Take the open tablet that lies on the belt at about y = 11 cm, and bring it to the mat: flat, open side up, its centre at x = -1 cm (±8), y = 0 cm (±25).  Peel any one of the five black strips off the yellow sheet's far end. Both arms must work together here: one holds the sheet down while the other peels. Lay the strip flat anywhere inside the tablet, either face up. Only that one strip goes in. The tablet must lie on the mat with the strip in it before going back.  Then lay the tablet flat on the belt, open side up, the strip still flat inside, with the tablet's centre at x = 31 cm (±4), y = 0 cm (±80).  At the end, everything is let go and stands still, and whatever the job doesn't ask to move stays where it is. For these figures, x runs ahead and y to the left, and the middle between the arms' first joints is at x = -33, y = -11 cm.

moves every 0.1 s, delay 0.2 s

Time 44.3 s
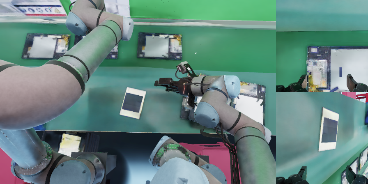C573 R523697319433570525430429508078 L458699382500600500400500502079

hold
hold
hold
hold
hold
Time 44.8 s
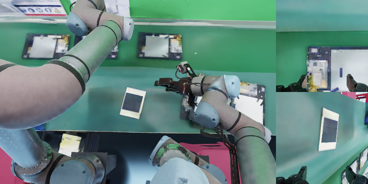C573 R523697319433570525430429508078 L458700382500600500400500502079

hold
hold
hold
hold
hold
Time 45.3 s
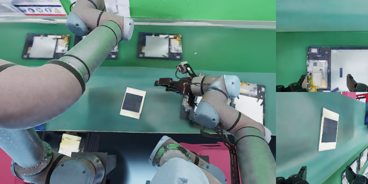C573 R523697319433570525430429508078 L458700382500600500400500502079

hold
hold
hold
hold
hold
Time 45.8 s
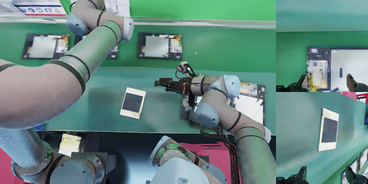C573 R523697319433570525430429508078 L458700382500600500400500502079

done
